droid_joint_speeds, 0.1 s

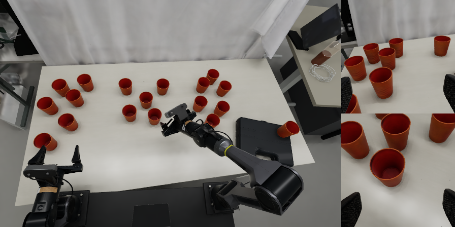R joints 29 84 -40 4 8 -3, 312 -102 147, 58 37 -72, 54 -84 -1, 89. L joints 0 -1 0 4 18 2, 180 305 201, 98 2 -21, 1 -100 -9, 100. Camera -1 2 865, 43 -13 -90, -7 -99 11

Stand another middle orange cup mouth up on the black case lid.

[0.02, 0.40, -0.14, 0.08, -0.25, -0.06, 0.10, 0.00, 0.00, 0.00, 0.00, 0.00, 0.00, 0.00]
